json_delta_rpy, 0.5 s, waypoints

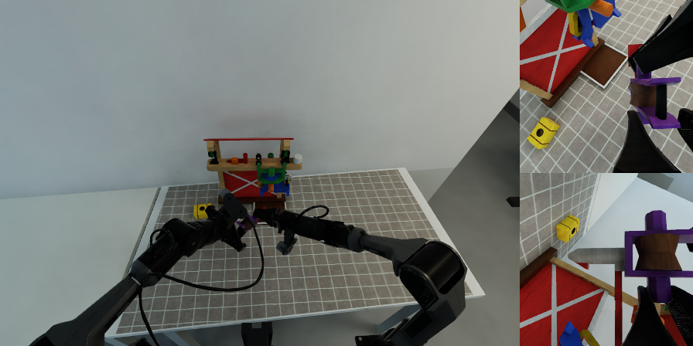R 335 23 219, 43 89 -13, -42 33 85, 16. L 289 80 237, 50 -45 -74, -78 -61 -15, 38. Camera -101 43 889, 67 -4 -75, -6 -100 0

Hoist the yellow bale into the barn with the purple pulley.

{"right": {"position": {"x": 0.2, "y": -0.1, "z": 0.2}, "rotation": {"roll": 0.1, "pitch": 0.0, "yaw": -0.1}, "grip": 0.00}, "left": {"position": {"x": 8.5, "y": -8.5, "z": -15.8}, "rotation": {"roll": 0.3, "pitch": 0.6, "yaw": 0.2}}}
